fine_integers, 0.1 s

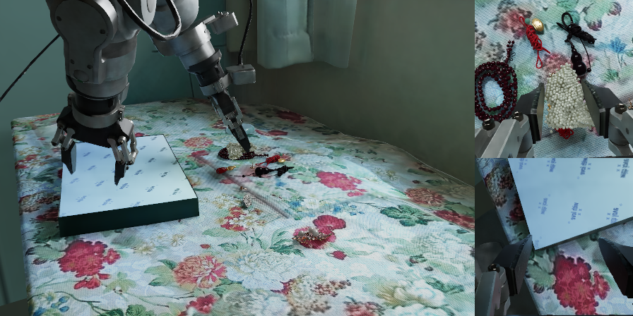R 302 -98 98, -3 48 -87, 86 -44 -27, 64. L 604 27 58, 40 -9 -91, -22 -98 0, 34. Camera 219 -740 367, 41 84 -37, 90 -44 0
30210,-9774,9769,-23181,-13314,-3116,6389,60415,2653,5778,30062,-3279,6509,3352

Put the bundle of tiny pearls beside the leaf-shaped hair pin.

30217,-9777,9774,-23172,-13317,-3118,6504,61325,394,6276,29939,-3720,6653,2693
